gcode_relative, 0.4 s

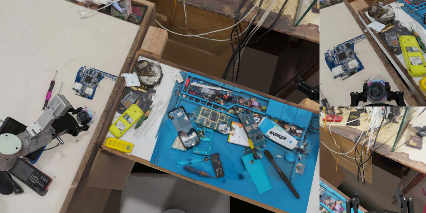R 459 -336 157, 79 21 -58, 27 -96 1, 70. L 358 316 28, 53 -52 -67, -70 -71 0, 35. Camera 155 71 985, 25 1 -97, 4 -100 0

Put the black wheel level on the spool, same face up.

T2 G91 G1 X0.3 Y0.3 Z-2.4 A0.0 B0.2 C0.0 S46.4
